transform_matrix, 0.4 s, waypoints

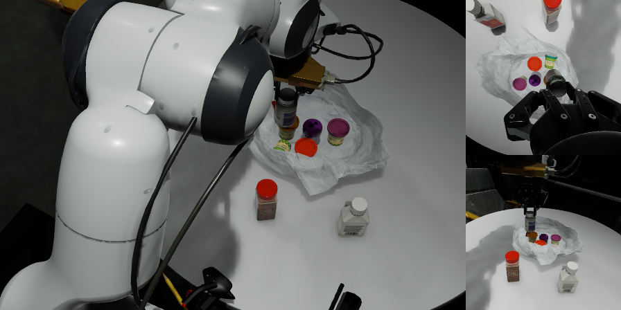R 624 38 179, -2 -2 -100, -20 98 -1, 39. Camera -90 -233 1101, 48 27 -83, 48 -87 0
matrix: -0.979 -0.202 -0.020 0.624 -0.202 0.979 -0.018 0.038 0.023 -0.014 -1.000 0.179; gripper: 0.039

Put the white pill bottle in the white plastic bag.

matrix: -0.975 -0.220 -0.009 0.707 -0.220 0.975 0.001 0.028 0.008 0.003 -1.000 0.152; gripper: 0.015
